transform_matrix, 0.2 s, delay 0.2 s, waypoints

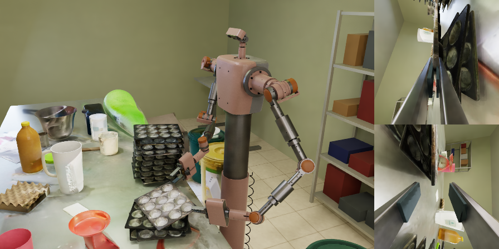R 459 127 124, 85 47 -24, 25 5 97, 42. L 451 425 111, 71 -70 -13, -22 -4 -97, 3. Camera 949 1675 1035, -32 -88 -34, -94 35 0
right matrix: -0.463 0.252 0.850 0.459 0.883 0.046 0.467 0.127 0.079 0.967 -0.244 0.124; gripper: 0.042
left matrix: -0.673 -0.220 0.707 0.451 -0.717 -0.041 -0.696 0.425 0.182 -0.975 -0.130 0.111; gripper: 0.003

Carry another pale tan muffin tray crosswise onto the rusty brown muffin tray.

right matrix: -0.472 0.243 0.848 0.486 0.878 0.047 0.475 0.142 0.076 0.969 -0.236 0.118; gripper: 0.000
left matrix: -0.665 -0.224 0.713 0.445 -0.724 -0.042 -0.688 0.422 0.184 -0.974 -0.134 0.112; gripper: 0.000
